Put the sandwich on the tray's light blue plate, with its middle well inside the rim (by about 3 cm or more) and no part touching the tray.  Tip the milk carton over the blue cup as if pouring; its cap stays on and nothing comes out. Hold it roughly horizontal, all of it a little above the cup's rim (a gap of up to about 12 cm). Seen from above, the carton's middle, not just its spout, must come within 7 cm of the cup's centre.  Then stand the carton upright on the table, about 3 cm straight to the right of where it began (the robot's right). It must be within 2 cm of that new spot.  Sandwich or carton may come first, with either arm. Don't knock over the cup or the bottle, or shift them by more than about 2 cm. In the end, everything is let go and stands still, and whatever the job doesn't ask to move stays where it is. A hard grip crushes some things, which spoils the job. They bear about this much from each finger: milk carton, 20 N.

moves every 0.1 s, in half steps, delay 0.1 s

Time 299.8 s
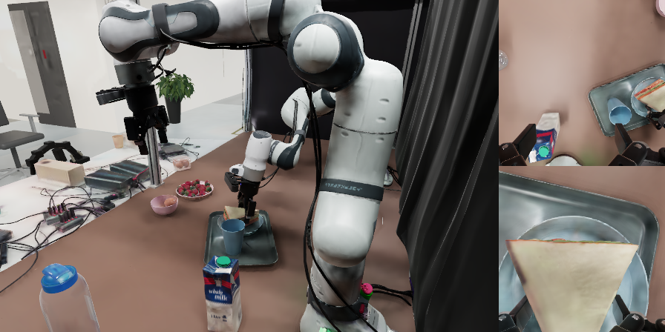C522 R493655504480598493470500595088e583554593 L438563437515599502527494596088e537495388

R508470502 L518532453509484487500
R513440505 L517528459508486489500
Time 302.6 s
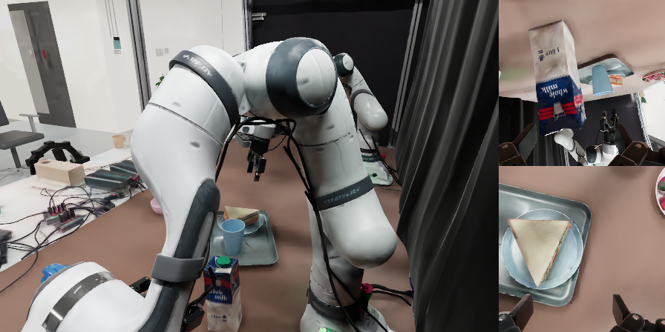C522 R503620527480598493470500595088e596520613 L470618371533534588409487539088e506509364

L519526490508486489500
L515522492506488492500
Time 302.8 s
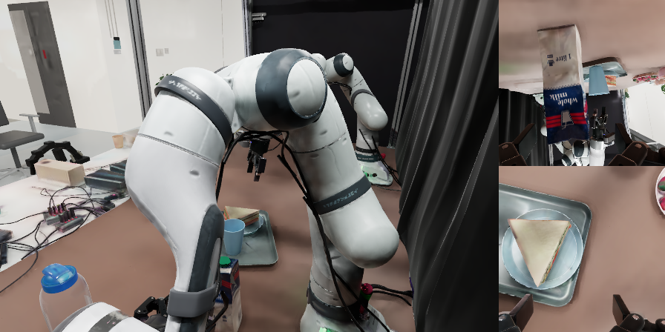C522 R503620527480598493470500595088e596520613 L472622370529529591406491533088e504511362

L516522495504486488500
L524534492507484486500
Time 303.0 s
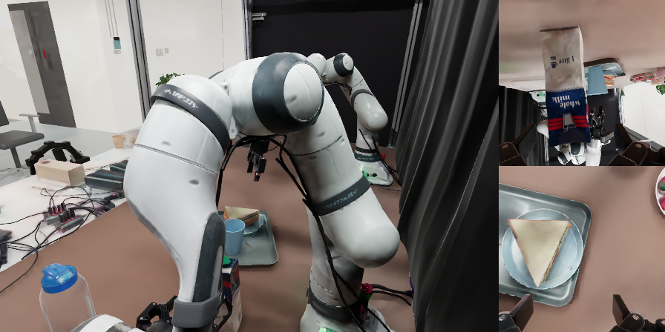C522 R503620527480598493470500595088e596520613 L474624369525526593404495527088e502513360

L513522496506490492500
L504514502
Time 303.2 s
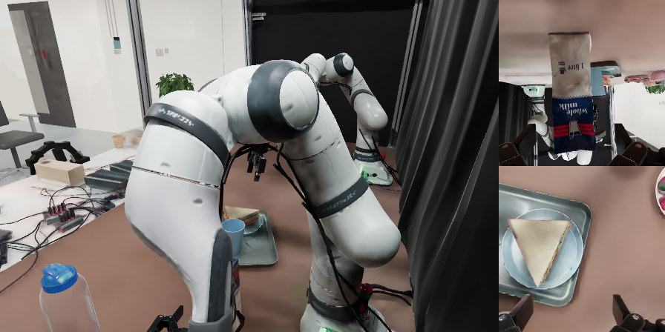C522 R503620527480598493470500595088e596520613 L476627368522524595403497523088e500515359

L506512505501498498500
L511518506502496496500
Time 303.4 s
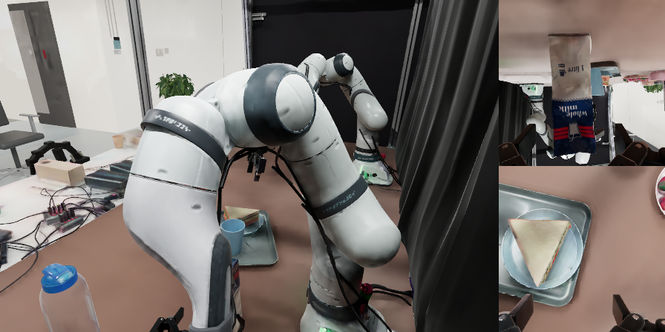C522 R503620527480598493470500595088e596520613 L477629369522523595403498523088e499516358

L509516505
L505512503503496499500
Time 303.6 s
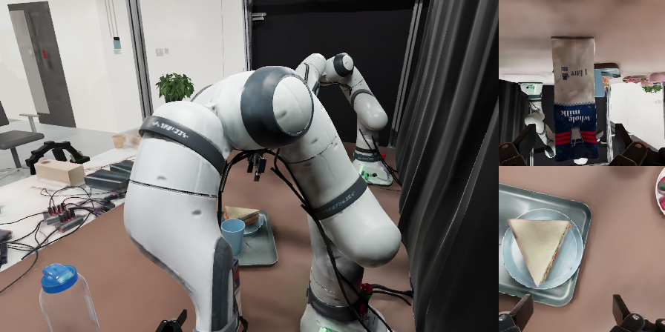C522 R503620527480598493470500595088e596520613 L478631369520522595402499521088e499517358

L504510505
L507514504
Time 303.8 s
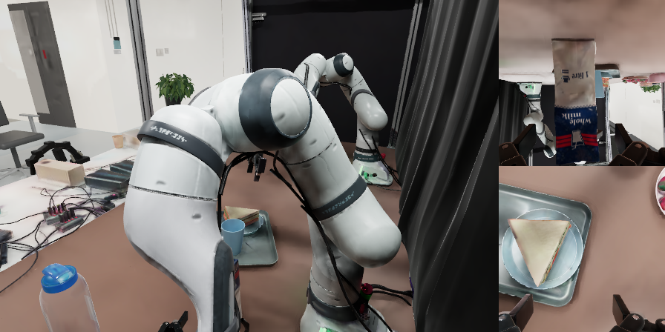C522 R503620527480598493470500595088e596520613 L479631370519521596402500520088e498518357

L507512504501498498500
L503506504
